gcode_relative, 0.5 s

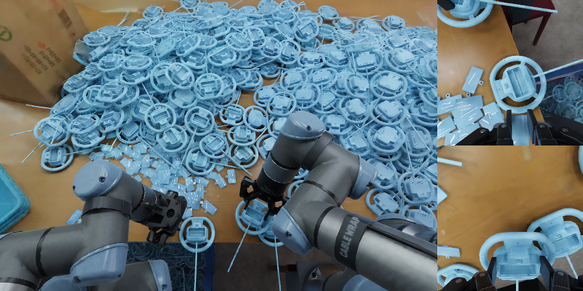R 210 -108 68, -38 21 -90, -49 -87 0, 57. L 174 115 71, -11 -32 -94, -95 32 0, 23. Camera 78 -1 750, 45 0 -89, 0 -100 0

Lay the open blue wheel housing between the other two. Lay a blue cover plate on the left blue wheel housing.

T1 G91 G1 X-13.6 Y23.1 Z-8.3 A0.2 B-0.2 C10.4 S17.1
T2 G91 G1 X-5.2 Y-15.9 Z-4.8 A0.1 B0.1 C10.2 S0.0
